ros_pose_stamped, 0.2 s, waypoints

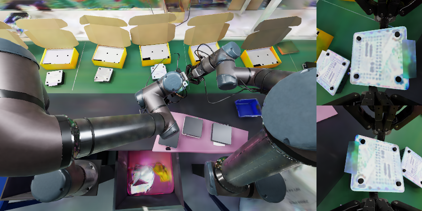R 536 -162 64, 12 48 -87, 77 51 39, 0. L 482 -51 63, 45 0 -89, -77 -50 -39, 0. Camera 72 5 750, 39 0 -92, 0 -100 0
right_pose: {position: {x: 0.5364, y: -0.1621, z: 0.0637}, orientation: {x: -0.428, y: -0.867, z: -0.248, w: 0.053}}
right_gripper: {position: 0.0004}
left_pose: {position: {x: 0.4820, y: -0.0505, z: 0.0631}, orientation: {x: -0.844, y: 0.484, z: -0.201, w: 0.116}}
left_gripper: {position: 0.0004}

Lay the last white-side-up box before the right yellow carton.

right_pose: {position: {x: 0.5449, y: -0.1887, z: 0.0632}, orientation: {x: -0.427, y: -0.867, z: -0.251, w: 0.055}}
right_gripper: {position: 0.0000}
left_pose: {position: {x: 0.4992, y: -0.0828, z: 0.0625}, orientation: {x: -0.835, y: 0.497, z: -0.209, w: 0.112}}
left_gripper: {position: 0.0000}
